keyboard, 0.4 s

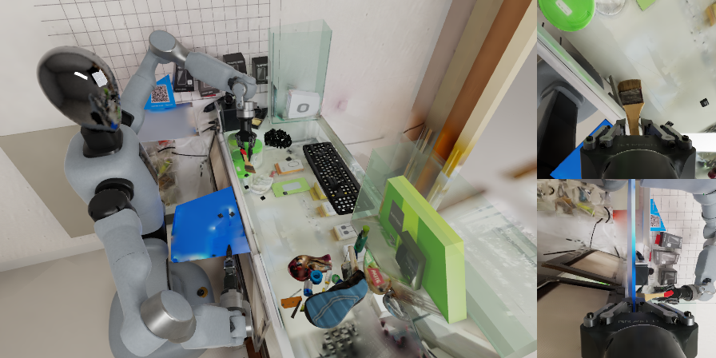R -145 988 638, -13 0 99, 0 -100 0, 4. L -93 883 1016, 1 90 -43, 94 -16 -31, 23. Camera 983, 0 70 71, 100 0 0

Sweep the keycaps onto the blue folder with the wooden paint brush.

R> x4 L> a12 s47 e3 x23
